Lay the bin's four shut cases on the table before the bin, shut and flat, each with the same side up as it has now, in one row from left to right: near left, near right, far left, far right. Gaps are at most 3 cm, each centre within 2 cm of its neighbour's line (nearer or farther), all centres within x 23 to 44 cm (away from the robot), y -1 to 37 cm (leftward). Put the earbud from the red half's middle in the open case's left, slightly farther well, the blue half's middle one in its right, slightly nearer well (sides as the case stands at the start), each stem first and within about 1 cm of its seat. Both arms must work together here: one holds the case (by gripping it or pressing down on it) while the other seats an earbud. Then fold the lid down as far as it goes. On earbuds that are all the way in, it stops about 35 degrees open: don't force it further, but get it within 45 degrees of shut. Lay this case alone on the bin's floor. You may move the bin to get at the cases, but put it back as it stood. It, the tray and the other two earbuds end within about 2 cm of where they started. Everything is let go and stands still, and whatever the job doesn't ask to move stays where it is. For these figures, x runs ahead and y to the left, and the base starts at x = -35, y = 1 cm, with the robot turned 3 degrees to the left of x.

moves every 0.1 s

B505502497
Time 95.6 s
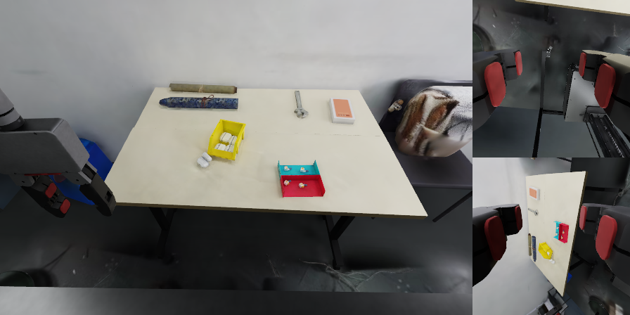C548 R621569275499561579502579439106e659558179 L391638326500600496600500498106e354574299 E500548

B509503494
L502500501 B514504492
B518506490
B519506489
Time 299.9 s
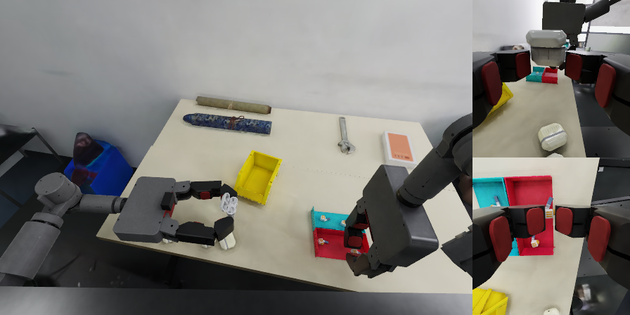C548 R574663308500600500484500401003e622598295 L492635324600500493493500400035e379629265 E500548

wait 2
R500495502 L500500501
R500490503 L501500503
R498481507500499502498 L501499506
R497474511500499503498e509475511 L502499508
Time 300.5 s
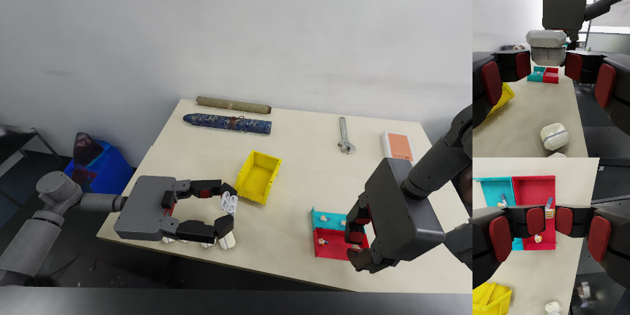C548 R573657310498600500484500401003e622595296 L492635326600500493493499400035e380628266 E500548

R489472519501499509498e517476506 L502500509501499500490
R483473524502499514498 L502500509
R479475528502498517498 L501500507
R476476530502498518498 L501499505
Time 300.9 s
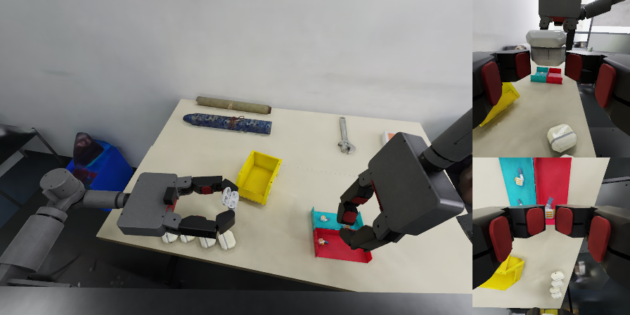C548 R566647320478598502488499401003e629590296 L492635329600500494494500400035e380628268 E500548

R475476530502498519498 L501499502
R475475530502498519498
R475476530502498519498
R474476530502498519498
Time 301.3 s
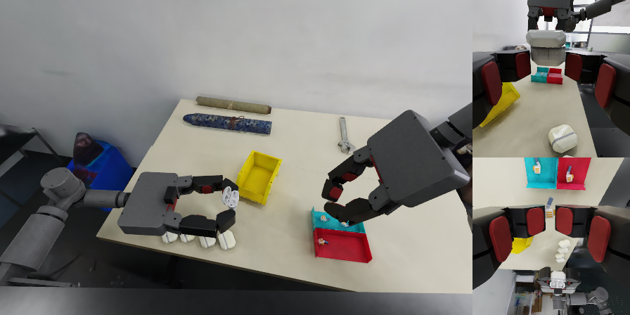C548 R555637333452588504491500400003e633592293 L493635329600500494494500400035e380627268 E500548

R473477526502498519498e496513495
R471477523502498519498e493515495
R466479511502497520498
R462480502503497520498
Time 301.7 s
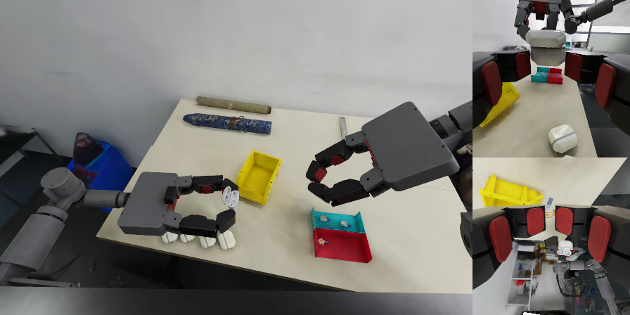C548 R543628341429570505495502400003e632599289 L493635329600500493493500400035e380627268 E500548

R460482496503497519498
R458482494503497519498
R458482492503497520498
R458482492502497520498
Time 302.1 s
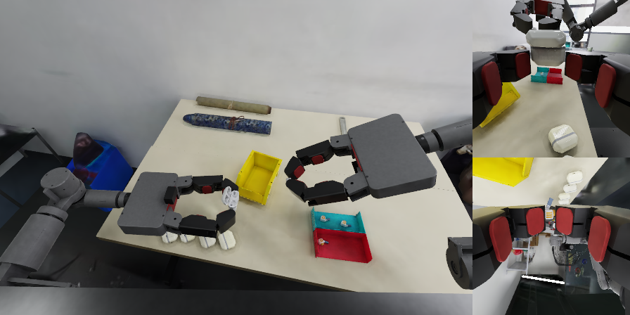C548 R525620339412547504498506400003e627611281 L493635329600500493493500400035e380627269 E500548

R458482492502497520498
R458482492503496520498
R460485493503497517498
R462487494502498516498
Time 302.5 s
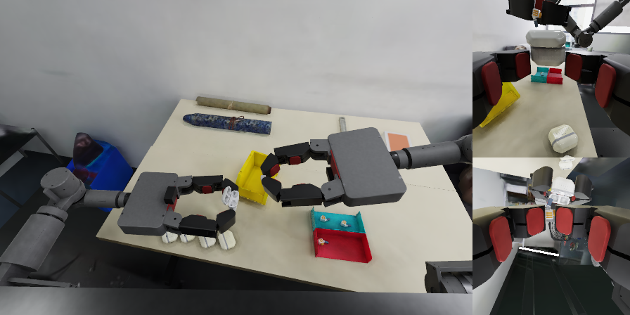C548 R508614336403522501501511401003e617621274 L493635329600500494494500400035e380627268 E500548

R470494496501498511498
R476500497500499506498
R480504499
R483508499
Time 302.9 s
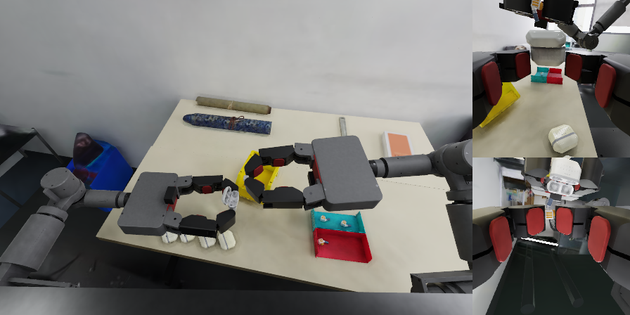C548 R498613335401514500501511401003e610624271 L493635329600500494494500400035e380627268 E500548

R484508500
R485508500
R489505500
R493503499
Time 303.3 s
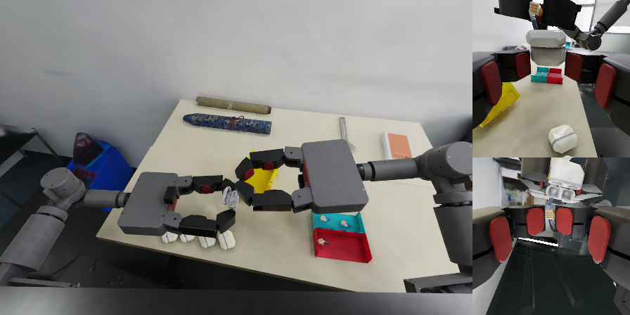C548 R493616335401514500501511401003e607625271 L493635329600500494494500400035e380627268 E500548

R496501500
hold
hold
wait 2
R506498500
